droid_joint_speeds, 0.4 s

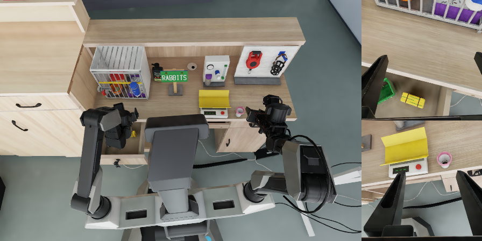R joints -9 70 -18 -27 8 12, 285 -351 269, 84 0 -54, -16 -96 -25, 55. L joints -21 140 -34 -84 28 -13, 435 232 98, 88 14 -45, 17 -98 4, 97. Camera -109 -16 997, 46 -3 -89, -10 -100 -2

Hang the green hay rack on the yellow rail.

[0.00, 0.00, 0.00, 0.00, 0.00, 0.00, 0.48, -0.02, 0.26, 0.12, -0.02, 0.31, -0.42, 0.07]
